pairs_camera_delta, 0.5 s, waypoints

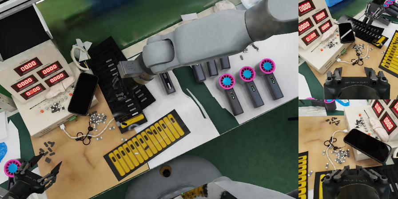R -137 -5 960, -57 38 72, -33 -92 22, 17. L -299 182 846, 27 -42 87, 92 39 -10, 61. Camera 1010, 0 -24 -97

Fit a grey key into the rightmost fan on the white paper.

R: position x=-44 y=+33 z=+33 rotation rx=-0.3 ry=-3.1 rz=-3.3 grip=-1 | L: position x=+1 y=+0 z=+0 rotation rx=-0.3 ry=+0.2 rz=-0.1 grip=+1
